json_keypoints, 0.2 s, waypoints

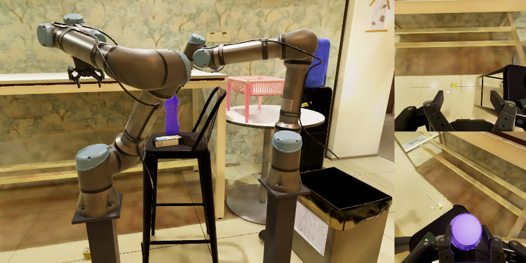R 444 44 994, 41 39 -83, 69 -73 0, 57. L 376 438 1040, 48 -2 -88, -1 -100 1, 87. Camera -903 191 1160, 94 -20 -28, -21 -98 -1
{"right": {"points": [394.6, -2.5, 1093.0, 417.5, 71.9, 993.9, 470.1, 16.0, 993.8]}, "left": {"points": [318.6, 440.1, 1145.1, 375.7, 384.5, 1040.6, 376.9, 491.8, 1039.3]}}

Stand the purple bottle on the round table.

{"right": {"points": [394.7, -2.4, 1095.5, 431.8, 56.8, 996.4, 455.9, 31.3, 996.3]}}
